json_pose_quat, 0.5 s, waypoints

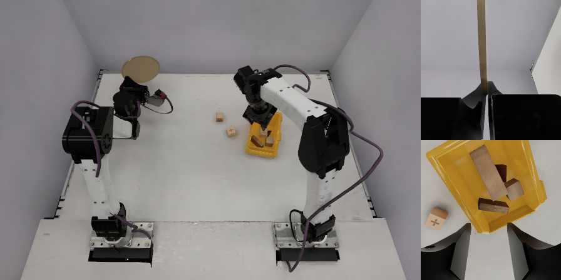R 376 -165 122, 25 -33 -91, -58 -80 13, 48. L 562 340 159, 100 -1 -2, -2 0 -100, 5. Camera -115 15 870, 49 0 -87, 0 -100 0
{"right": {"position": [0.376, -0.165, 0.122], "rotation": [0.124, 0.933, -0.290, 0.174], "gripper": 0.048}, "left": {"position": [0.562, 0.340, 0.159], "rotation": [0.491, -0.502, 0.508, -0.498], "gripper": 0.005}}

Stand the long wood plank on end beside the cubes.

{"right": {"position": [0.389, -0.192, 0.127], "rotation": [0.036, 0.963, -0.113, 0.242]}, "left": {"gripper": 0.000}}
